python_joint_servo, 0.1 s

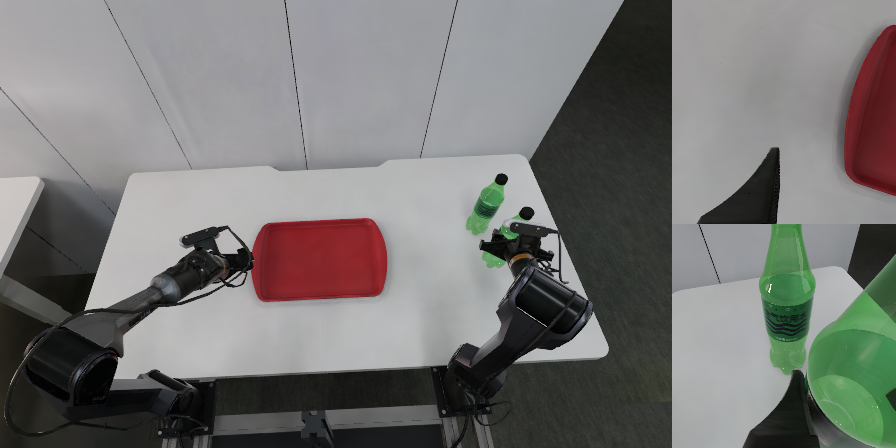R joints -45 89 -27 -47 -36 26, 322 -494 162, 84 -22 -50, -26 -97 -1, 60. L joints -28 80 -41 29 37 -67, 286 231 159, 44 10 -89, 30 -95 4, 98. Camera -145 -34 987, 55 -2 -84, -7 -100 -2
right.servo_j([-0.791, 1.553, -0.470, -0.814, -0.632, 0.445])
right.gripper.move(0.060)
left.servo_j([-0.485, 1.403, -0.713, 0.514, 0.649, -1.166])
left.gripper.move(0.098)

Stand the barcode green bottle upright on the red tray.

right.servo_j([-0.788, 1.526, -0.475, -0.842, -0.614, 0.476])
right.gripper.move(0.020)
left.gripper.move(0.099)
